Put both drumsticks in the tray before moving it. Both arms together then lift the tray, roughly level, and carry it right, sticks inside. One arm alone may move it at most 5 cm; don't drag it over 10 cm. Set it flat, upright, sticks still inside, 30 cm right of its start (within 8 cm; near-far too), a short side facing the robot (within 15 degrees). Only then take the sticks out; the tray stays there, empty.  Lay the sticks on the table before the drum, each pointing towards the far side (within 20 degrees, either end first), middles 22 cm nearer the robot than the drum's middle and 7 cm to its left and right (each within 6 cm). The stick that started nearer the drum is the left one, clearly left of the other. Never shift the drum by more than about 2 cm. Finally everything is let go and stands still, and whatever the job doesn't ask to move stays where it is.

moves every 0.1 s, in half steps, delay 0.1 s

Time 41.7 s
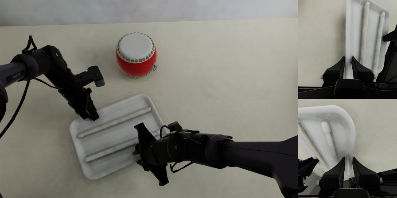C562 R494666296455588513540533415020 L461666328539588474538458418019

hold
hold
hold
hold
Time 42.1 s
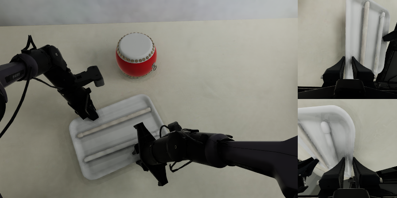C562 R494665296455588512540532414020 L461666328539588474538458417019

R517498501500494500490 L510496497500496500490
R532496503500490500490 L519494492500492500490
R556494504502480499490 L535490484500482500490
R576494503501474498490 L548492473498476501490
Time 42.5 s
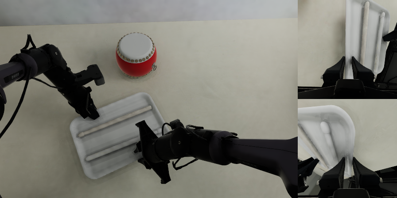C562 R496664297454588511542532415020 L462664328540588476540459418019

R588496503499470498490 L557494467498472499490
R593496504499468498490 L561494465498468499490
R587498506499468498490 L557496467496470499490
R587500506501468498490 L558498464496470499490
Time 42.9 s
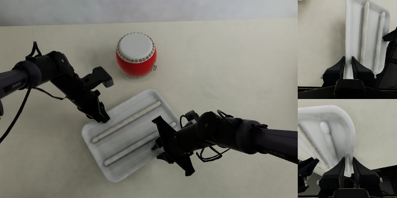C562 R509662299453588503555532423020 L471662325544588483552459425019

R590500507501468498490 L560498464496468501490
R587502506501466498490 L560500464496468501490
R590504507501466496490 L563502460496468499490
R590506509501464496490 L565504460496466499490
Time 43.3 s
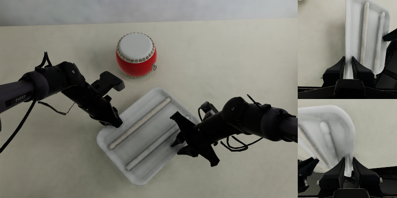C562 R522660301452588495567532433020 L480661320546588490564459435019

R584504511501466498490 L562506463496468501490
R584506515501464498490 L564508462496466501490
R586512514501462498490 L567512459496464501490
R579514512501464498490 L561514461496466501490
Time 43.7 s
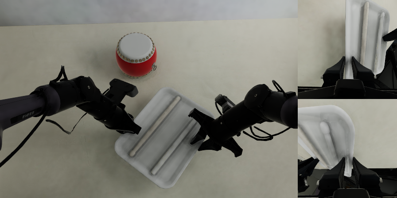C562 R536659303454588487577532445020 L491660315547588498574459447019

R579516512501464498490 L563514460494466502490
R580516516501462498490 L567516459494464502490
R573516516501464498490 L564516462494466502490
R573520516501464498490 L566520462496466501490
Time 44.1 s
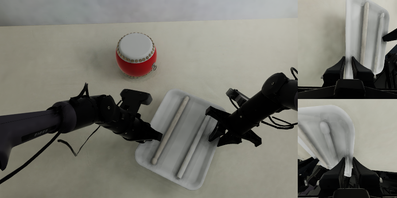C562 R549660306457588479586533460020 L503660309547588507582459461018

R575524515501464496490 L570526461496466501490
R569524515503466495490 L565526466496468501490
R570524517503466497490 L567526466497468503490
R570526517503466497490 L571528466495468504490
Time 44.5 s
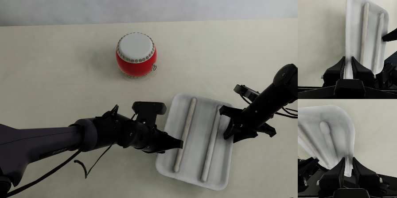C562 R560662309461588472591533475020 L514662304546588515588458476018

R552522514503474497490 L551526475495474504490
R536532510503478497490 L536538479497480503490
R528544509503482497490 L525548484497484503490
R521550506501486498490 L517556487497488503490
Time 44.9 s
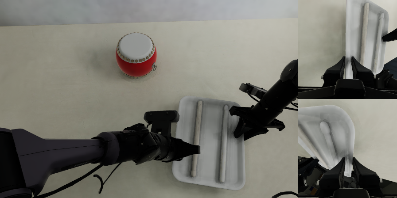C562 R568664311464588468593533487020 L522664300543588520590459487018

R514552504503490497490 L508556491497492503490
R507540502503492497490 L501544496497494503490
R502530501503494497490 L496534495497496503490
R502520499503494497514 L494524495495496504514
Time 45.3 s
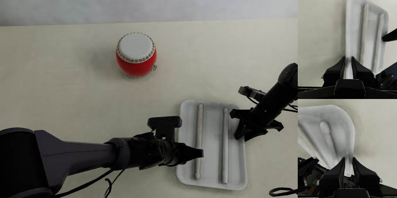C562 R570670311465588467594533489019 L525670300543588522590459489018

R502514499501494498508 L494518493495496504509
R504504501501494498515 L490508493495496504516
R505494503504492499508 L487500491495494504509
R498478507512492492507 L475482493496492507507
